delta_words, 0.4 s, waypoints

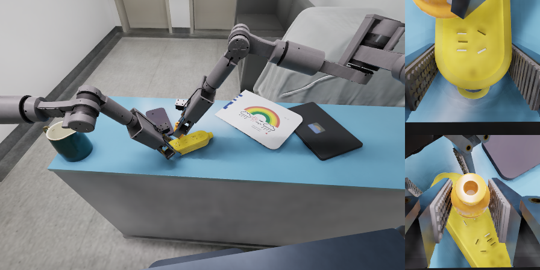R -83 467 441, -50 87 7, 12 0 99, 30. L -104 536 417, 45 87 22, 45 0 -89, 58. Base. Head -8 48. Camera 556, 0 75 67, 100 1 0

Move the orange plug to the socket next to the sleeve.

R right 2 away 25 ccw 2 close 30 L right 23 near 5 tipaway 1 ccw 26 close 41 B500500500 E500499
